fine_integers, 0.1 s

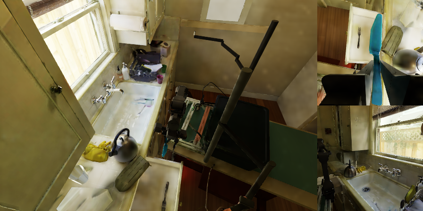R -46 398 460, 9 42 -90, 94 27 22, 10. Camera -196 826 1250, 29 -61 -73, -90 -43 0
-4628,39816,45999,-16956,-23546,-6104,960

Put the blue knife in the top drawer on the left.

-6028,46492,39824,-17126,-23521,-5711,0
